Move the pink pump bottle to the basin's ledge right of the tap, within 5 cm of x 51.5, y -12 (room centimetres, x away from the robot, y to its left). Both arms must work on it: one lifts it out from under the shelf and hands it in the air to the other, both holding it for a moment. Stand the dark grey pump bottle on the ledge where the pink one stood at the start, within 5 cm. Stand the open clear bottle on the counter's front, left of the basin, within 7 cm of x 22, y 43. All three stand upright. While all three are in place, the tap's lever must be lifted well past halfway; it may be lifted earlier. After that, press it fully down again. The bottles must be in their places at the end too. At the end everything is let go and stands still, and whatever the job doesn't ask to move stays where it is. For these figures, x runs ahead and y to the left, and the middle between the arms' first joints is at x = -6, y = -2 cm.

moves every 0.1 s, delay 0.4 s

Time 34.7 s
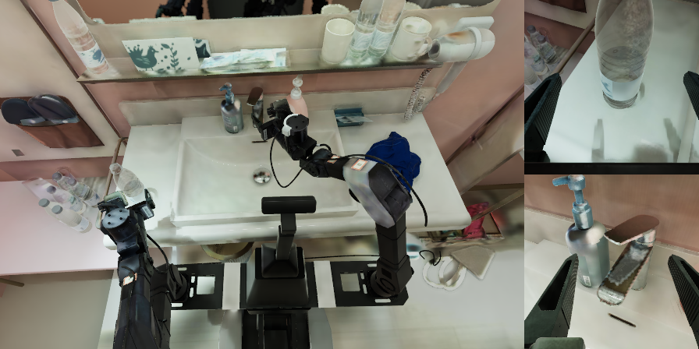C559 R499657401451511586587499550070 L402680337458534584589500545095

done
